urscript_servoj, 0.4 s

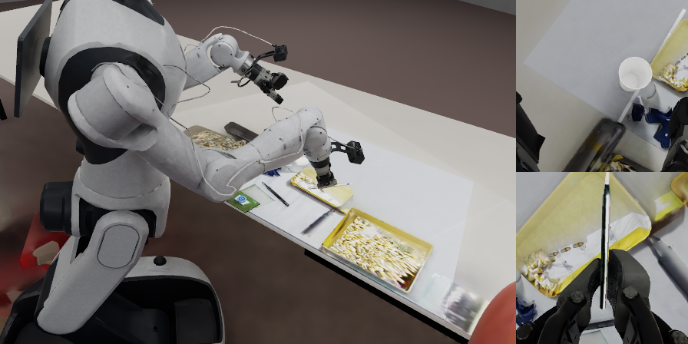R joints -46 -101 62 -59 -71 35 68, 527 26 66, 35 18 -92, -8 -97 -22, 6. L joints 88 -75 -111 -118 57 -26 -64, 457 340 227, 78 -23 -57, -29 -96 -1, 120. Camera 133 -999 858, 14 81 -57, 99 -17 0
servoj([-0.8090, -1.7587, 1.0767, -1.0282, -1.2448, 0.6184, 1.1934]) # right
rq_move(243) # right
servoj([1.5363, -1.3062, -1.9390, -2.0522, 0.9927, -0.4554, -1.1124]) # left
rq_move(0) # left

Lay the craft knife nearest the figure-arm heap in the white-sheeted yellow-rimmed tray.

servoj([-0.7266, -1.9173, 1.2456, -0.7453, -1.1604, 0.7162, 0.8928]) # right
rq_move(255) # right
